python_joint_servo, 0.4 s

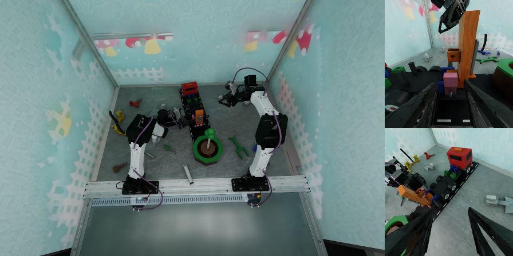R joints 0 114 96 -43 -47 -33, 469 -182 170, 33 73 -60, 78 -57 -27, 60. L joints -19 130 56 68 58 5, 405 14 75, 23 -97 -5, -97 -23 0, 45. Camera -148 6 953, 48 0 -88, -2 -100 -1
right.servo_j([0.000, 1.984, 1.670, -0.752, -0.827, -0.583])
right.gripper.move(0.060)
left.servo_j([-0.334, 2.269, 0.976, 1.189, 1.006, 0.096])
left.gripper.move(0.045)

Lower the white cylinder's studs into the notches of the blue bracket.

right.servo_j([0.010, 2.029, 1.744, -0.807, -0.807, -0.582])
left.servo_j([-0.233, 2.082, 0.917, 1.059, 1.100, 0.134])
left.gripper.move(0.046)
